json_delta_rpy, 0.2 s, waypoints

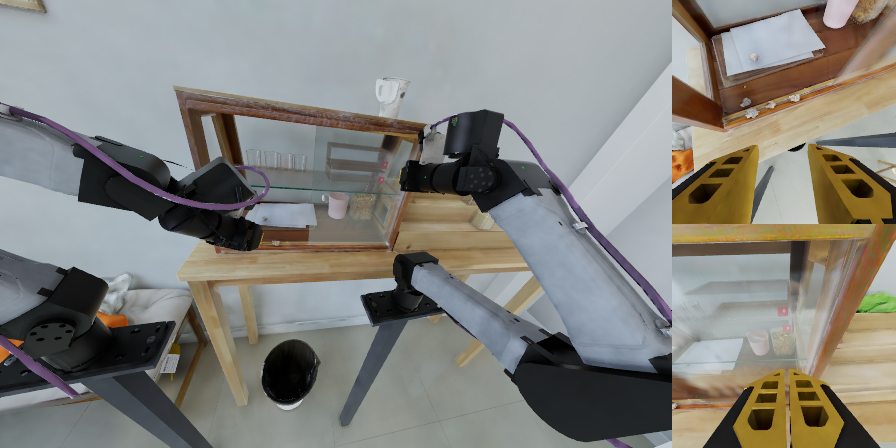R 174 -325 285, 95 -9 -29, -10 -100 0, 0. L 157 77 122, 65 -30 -70, -42 -91 1, 44. Camera -246 -9 409, 81 -28 -52, -24 -96 13

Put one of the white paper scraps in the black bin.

{"right": {"position": {"x": 0.0, "y": -0.2, "z": 0.0}, "rotation": {"roll": -0.3, "pitch": 0.3, "yaw": 0.5}}, "left": {"position": {"x": 63.2, "y": -61.2, "z": -52.7}, "rotation": {"roll": 1.8, "pitch": 7.2, "yaw": 26.7}}}
